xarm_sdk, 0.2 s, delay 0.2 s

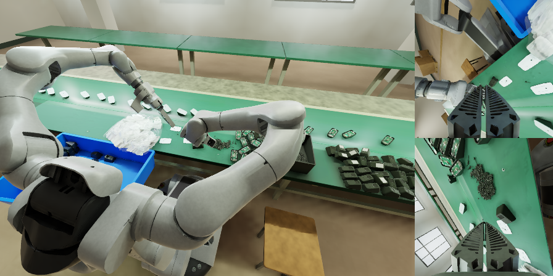R 557 -34 99, 71 19 -68, -69 33 -64, 3. L 487 98 188, -9 -64 -76, 57 60 -57, 8. Camera -82 -273 751, 67 21 -71, 30 -95 1
right.set_servo_cartesian([557.5, -33.8, 99.3, -136.7, 21.7, -96.5])
right.set_gripper_position(21)
left.set_servo_cartesian([486.9, 98.0, 188.4, -143.4, 18.1, 149.6])
left.set_gripper_position(58)

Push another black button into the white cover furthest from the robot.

right.set_servo_cartesian([536.5, -11.0, 112.6, -130.3, 14.6, -79.5])
right.set_gripper_position(3)
left.set_servo_cartesian([486.2, 100.8, 190.3, -143.3, 18.3, 149.9])
